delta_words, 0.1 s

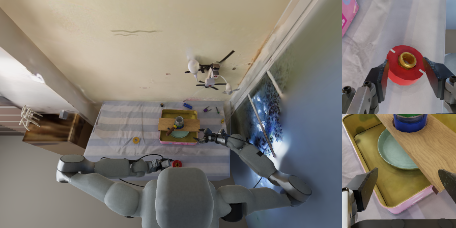R 172 1169 394, -68 63 39, 55 8 83, 78. L 6 1218 186, 68 71 18, 26 0 -97, 43. Camera 1293, -1 90 43, 100 1 0

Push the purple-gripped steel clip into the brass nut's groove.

R right 33 up 2 away 62 tipnear 2 cw 6 tipright 4 open 1 L right 0 tipaway 0 close 1
